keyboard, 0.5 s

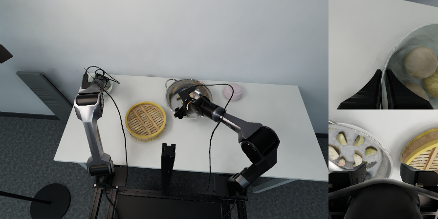R 105 838 500, -22 89 40, -86 1 -50, 62. L -390 942 675, -38 89 26, 7 -26 96, 6. Camera 981, 1 86 52, 100 -1 0

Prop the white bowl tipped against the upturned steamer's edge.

R> d135 f1 w63 i1 e17 z20 L> r16 s3 k1 x6
